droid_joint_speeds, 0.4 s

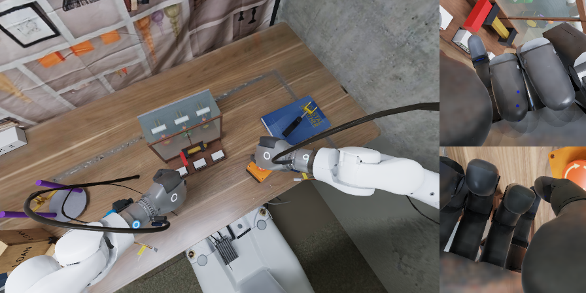R joints -60 -66 -5 -136 -52 22 50, 442 -209 148, 26 -36 -90, -83 -56 -1, 0, tips -38 -155 231, -40 -161 231, -11 -127 172, 11 -127 167, 23 -134 139. L joints 23 49 29 -114 88 -64 -1, 514 101 172, 74 9 -67, 12 -99 0, 30, tips -72 145 220, -72 184 221, -32 148 128, -13 151 125, 2 166 111. Camera 351 12 776, 29 -16 -94, -47 -88 0

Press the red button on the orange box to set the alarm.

[-0.12, 0.06, -0.07, 0.04, -0.17, -0.05, -0.10, 1.00, 0.000, 0.000, 0.000, 0.000, 0.000, 0.000, 0.000, 0.000, 0.000, 0.000, 0.000, 0.000, 0.000, 0.000, 0.000, 0.11, 0.34, -0.22, -0.19, -0.53, 0.12, -0.34, 0.66, 0.000, 0.000, 0.000, 0.000, 0.000, 0.000, 0.000, 0.000, 0.000, 0.000, 0.000, 0.000, 0.000, 0.000, 0.000]
